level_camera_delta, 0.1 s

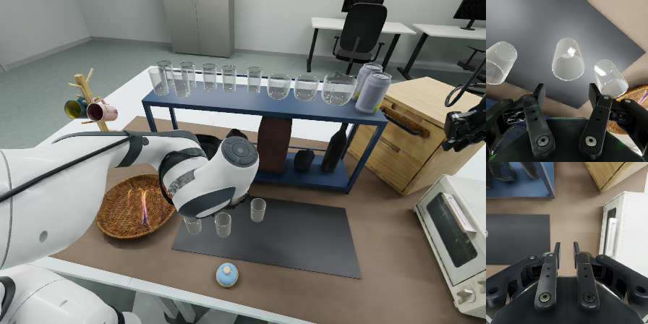R 483 296 387, 3 97 26, 99 0 -15, 22. L -51 573 400, -15 94 29, -91 -2 -41, 64. Camera 700, 1 68 73, 100 -2 0

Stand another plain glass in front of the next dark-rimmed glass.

R500500500500500500501 L496501496503501498499
